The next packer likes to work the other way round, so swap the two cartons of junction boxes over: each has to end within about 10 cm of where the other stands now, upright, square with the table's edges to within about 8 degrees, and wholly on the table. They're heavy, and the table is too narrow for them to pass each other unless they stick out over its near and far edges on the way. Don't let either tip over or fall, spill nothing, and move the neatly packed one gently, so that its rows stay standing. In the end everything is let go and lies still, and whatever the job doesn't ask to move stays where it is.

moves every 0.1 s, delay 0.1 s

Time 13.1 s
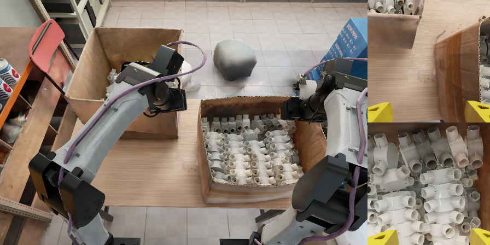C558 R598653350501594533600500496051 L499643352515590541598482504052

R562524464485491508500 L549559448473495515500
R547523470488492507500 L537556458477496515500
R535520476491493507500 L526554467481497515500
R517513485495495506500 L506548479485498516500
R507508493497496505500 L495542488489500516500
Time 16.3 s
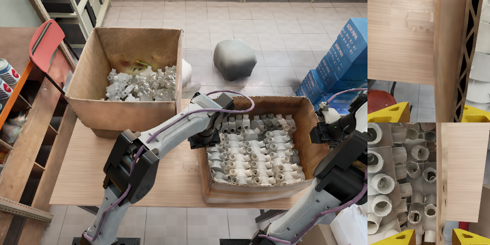C558 R624679342490598515600509503026 L521681338499599510599500513027

R500506504501499499485 L505497505501500496485
R499506503500499499485 L504497504501500497485
R498506502500499500492 L504498504501500497491
R498506502 L503498503
R498506501 L502498502
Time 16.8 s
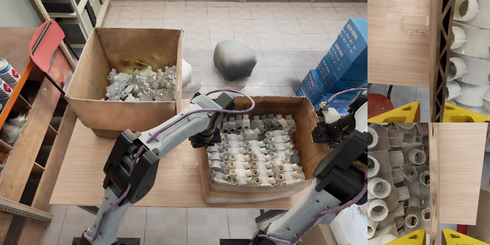C558 R625680343491598516600508503011 L522681339500599511599498513012

R498504501 L501498502
R498503501500499500488 L501498502500500498489
R498501501500500500488 L500498502500500499489
R497501501 L499498501
R497501501 L498498501
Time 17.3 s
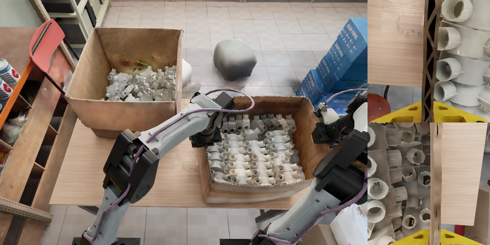C558 R625681343492599515600507505005 L523681339503599511599496513004

R497501501 L498498501
R497492500 L499489500
R497483500 L499480500
R497468500 L499465500
R497453500 L499450500
R497450499 L499448499
R495448496 L497448497503501499497
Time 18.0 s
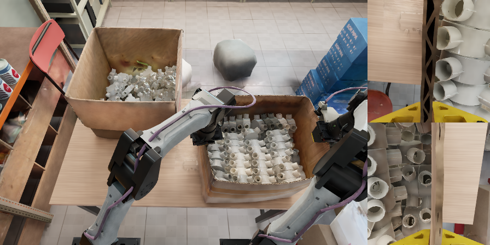C558 R626680344491599513600508505005 L524679340501600508599498513004

R494454494503502500496 L495456495504501498497
R493460494504502500496 L495463495505501498497
R494460495505502500496 L496464496506501498497
R494460494505502500496 L496464496506501498497
R494460494505502500496 L496464496506501498497
R494460494505502500496 L496464496506501498497
R494460495505502500496 L496464496506501498497
R494460495505502500496 L496464496505501498497
R494460495505502500496 L496465496505501498497
R493461495505502500496 L495465497505501498497
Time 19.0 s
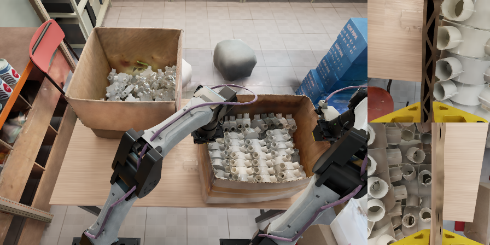C558 R626680345491599511599509505005 L524678340500600507599499513004

R493462497505501499496 L495467498506500498497
R496464499506502498496 L497472501506500498497
R500467503507502497496 L501480505506500497497
R504474507508502496496 L506489510507501496497
R507483510508502496496 L508497513506501497497
